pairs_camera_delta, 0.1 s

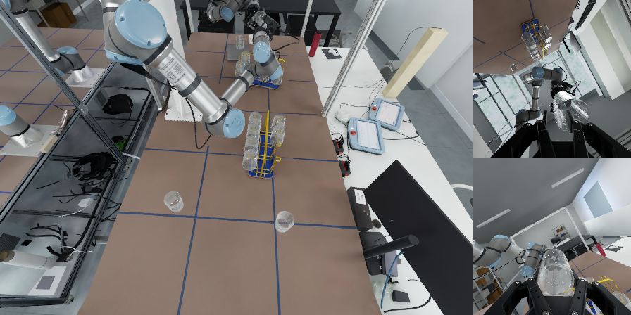R 126 -710 1069, 6 -82 57, 86 34 38, 71. L 101 -765 1127, -1 80 -59, 87 -28 -40, 46. Camera 1004, 1 -57 -82

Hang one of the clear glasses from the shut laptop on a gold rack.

R: position x=+0 y=+7 z=-21 rotation rx=+0.0 ry=+0.1 rz=+0.0 grip=-31 | L: position x=+1 y=-21 z=-1 rotation rx=+0.1 ry=+0.1 rz=+0.0 grip=+40
